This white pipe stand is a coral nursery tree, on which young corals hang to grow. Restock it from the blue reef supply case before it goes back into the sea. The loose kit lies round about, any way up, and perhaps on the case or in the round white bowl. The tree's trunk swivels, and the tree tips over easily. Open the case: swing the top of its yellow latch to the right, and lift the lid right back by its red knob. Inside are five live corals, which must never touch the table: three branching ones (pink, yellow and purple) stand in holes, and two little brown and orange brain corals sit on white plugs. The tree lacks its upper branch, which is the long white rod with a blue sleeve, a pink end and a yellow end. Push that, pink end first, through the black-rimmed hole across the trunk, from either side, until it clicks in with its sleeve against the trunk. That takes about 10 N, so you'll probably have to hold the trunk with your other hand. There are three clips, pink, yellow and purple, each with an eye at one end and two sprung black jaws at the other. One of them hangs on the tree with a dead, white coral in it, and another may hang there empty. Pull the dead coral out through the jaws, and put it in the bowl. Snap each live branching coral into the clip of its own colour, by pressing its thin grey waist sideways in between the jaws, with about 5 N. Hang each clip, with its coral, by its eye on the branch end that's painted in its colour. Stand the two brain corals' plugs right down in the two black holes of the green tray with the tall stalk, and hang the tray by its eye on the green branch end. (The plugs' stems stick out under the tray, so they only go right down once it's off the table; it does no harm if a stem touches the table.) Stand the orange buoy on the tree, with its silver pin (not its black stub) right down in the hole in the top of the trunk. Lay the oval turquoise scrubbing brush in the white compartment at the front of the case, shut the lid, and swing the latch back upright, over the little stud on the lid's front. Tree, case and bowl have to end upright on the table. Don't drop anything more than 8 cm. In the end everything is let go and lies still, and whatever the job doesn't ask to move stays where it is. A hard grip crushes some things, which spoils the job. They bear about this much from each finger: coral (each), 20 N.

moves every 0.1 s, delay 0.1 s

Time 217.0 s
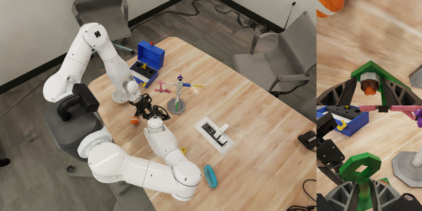C560 R496761392500561579600502499014e524685276 L489770387544587481543498590033e427644424

hold
L496492502
L492485503
L488472505
L486463505
L488469517500495499500
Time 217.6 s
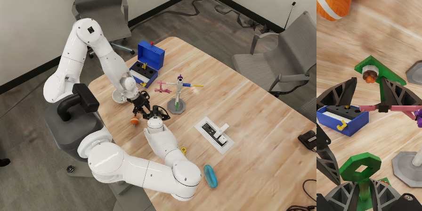C560 R496761392500561579600502499014e524685276 L485760389544588481543498590033e420638424

L489480527500491498500
L492491521500493499500
L494497522500493499517
L494501530499491499517
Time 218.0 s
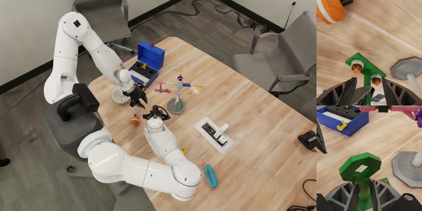C560 R496761392500561579600502499014e524685276 L482755397547587485535497594036e410633424

L494502537499488499510
L495502538500488499500
L495502537500488499500
L495502538500488498500
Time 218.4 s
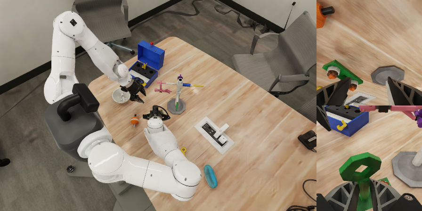C560 R496761392500561579600502499014e524685276 L479756413550586493518498598049e403635427

L495502538500488498500
L494502537500488499500
L495502537500488499500
L495502537500488498500e485509506
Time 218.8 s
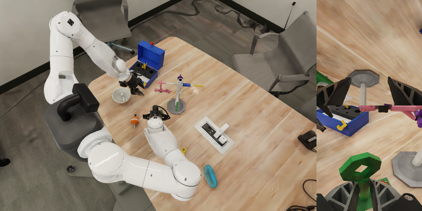C560 R496761392500561579600502499014e524685276 L478757426552585500504497600049e399636429

L494502537500488498500e485509506
L493503538500488499500
L493503538500488499500
L494503537500488499500
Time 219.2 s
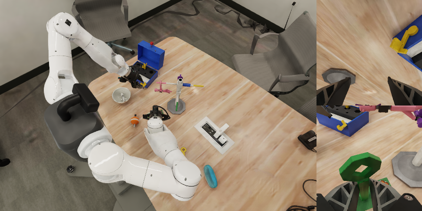C560 R496761392500561579600502499014e524685276 L476757441553584509487497599049e394639431

L493503537500488499500
L493503537500488499500
L493504538500488499500
L493503538500489499500
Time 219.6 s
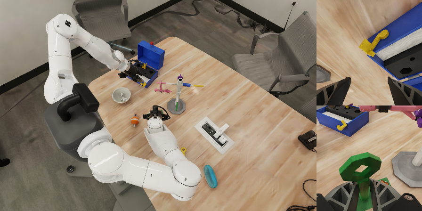C560 R496761392500561579600502499014e524685276 L474759456552584518471498596049e392642432

L494502537500489499500
L495502536500488498500
L496502533500489498500
L497502522500493499500
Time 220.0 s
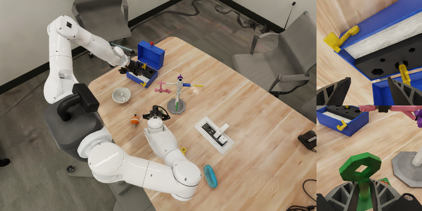C560 R496761392500561579600502499014e524685276 L471760473550583527454499589049e392646434

L498501518500495499500
L498501518500494499500
L498501517500494499500
L498501513500496500500
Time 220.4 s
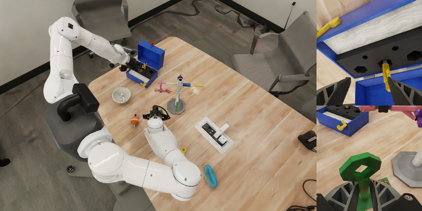C560 R496761392500561579600502499014e524685276 L470760479548582530448499585049e392648435

L498501511500497500500
L499500509500497499500
L500500507
L500500506499498500500
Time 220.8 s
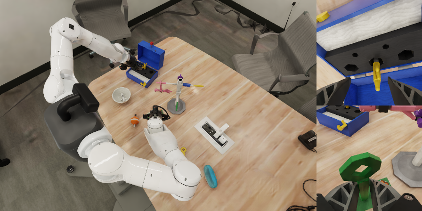C560 R496761392500561579600502499014e524685276 L469761483547582532444499583049e392649435

L500500506500497500500
L500500506
L500500505500498499500
L501500503
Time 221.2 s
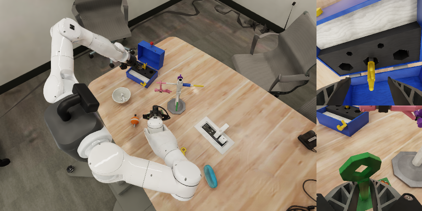C560 R496761392500561579600502499014e524685276 L469761486546582534442499581049e393650436

hold
hold
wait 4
L506511505500501501494
L511521510501502501494
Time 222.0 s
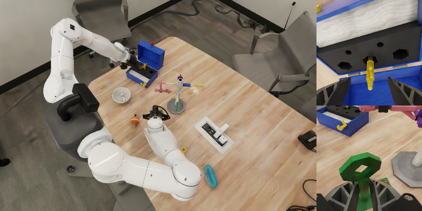C560 R496761392500561579600502499014e524685276 L470762487546582534441500581047e395652436

L512523511501502501487
L512521510500501501487
L511518508500501500490
L510515506
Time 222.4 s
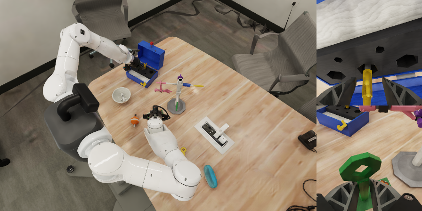C560 R496761392500561579600502499014e524685276 L474770491546582533442499582033e401658438

L508512505
L507509504
L504504502501500500494
L502501500501500501494
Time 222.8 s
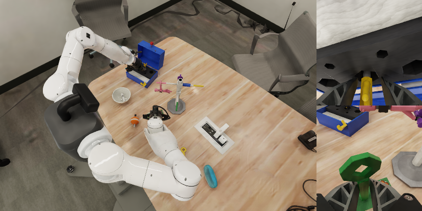C560 R496761392500561579600502499014e524685276 L476775493547582533443499582029e405662438

L502500499500500501487
L502500498500501500490
L501499499500501500494
hold
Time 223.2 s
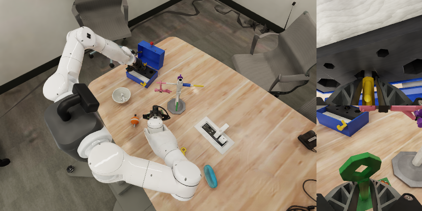C560 R496761392500561579600502499014e524685276 L477775493546582534443499582016e406662438

hold
hold
L500500500500500500494
L500500500500500500494
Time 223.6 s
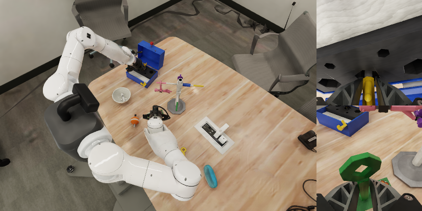C560 R496761392500561579600502499014e524685276 L477775493546582534443499582015e406662438

L500500500500500500495
L500500500500500500495
L500500500500500500495
L500496500500500500504
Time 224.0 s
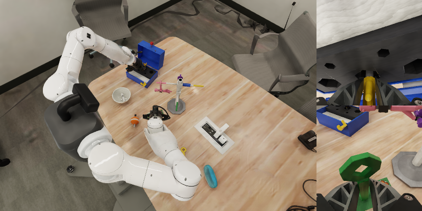C560 R496761392500561579600502499014e524685276 L477775493546582534443499582013e406662438

L500491500
L500483501
L499479501
L499475501
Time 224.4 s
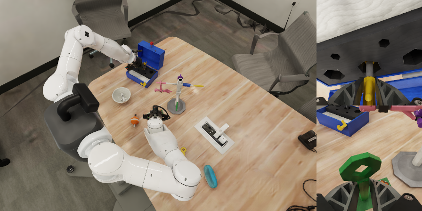C560 R496761392500561579600502499014e524685276 L477770492546582533443499582013e404659438

L499473501
L499469502
L499467502
L499480502
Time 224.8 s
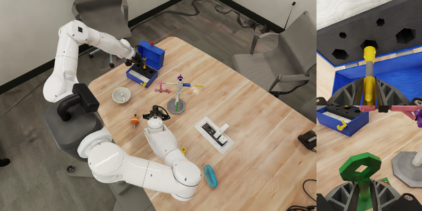C560 R496761392500561579600502499014e524685276 L477759492546582533443499582013e400652436

L499494501
L498501500
hold
hold
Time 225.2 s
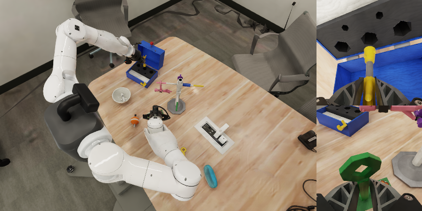C560 R496761392500561579600502499014e524685277 L477755492546582533443499582013e399650436

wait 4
R500498501e501497502
R499496501501503502500e502490507
R501493500502508504500e504480513
R508494495500512504500e504470517
R521496487498516502500e503462519
